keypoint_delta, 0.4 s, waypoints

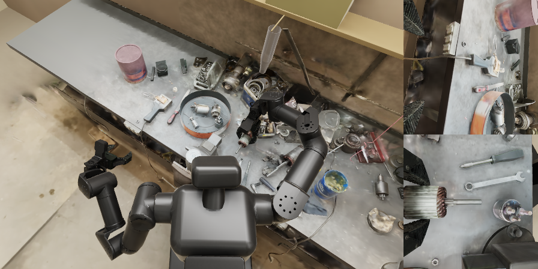R 216 1227 650, -15 97 -22, -82 0 57, 54. L -424 1151 575, 30 58 76, 92 2 -38, 95. Camera 1293, -2 87 49, 100 2 0

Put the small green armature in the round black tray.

R493439502461500526531499482
